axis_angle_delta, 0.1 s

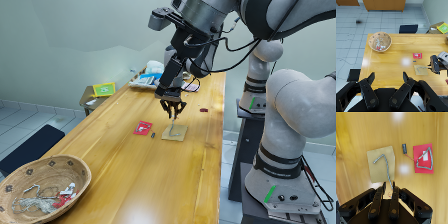R 410 -31 55, 0 1 -100, 99 -12 0, 26. L 345 365 386, 46 0 -89, 2 -100 1, 89. Camera 203 850 603, 22 -84 -50, -97 -25 0

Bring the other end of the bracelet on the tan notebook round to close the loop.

right position: 0.5 -3.6 -1.7; rotation: -0.01 0.02 1.00 22.5; gripper: 2.6
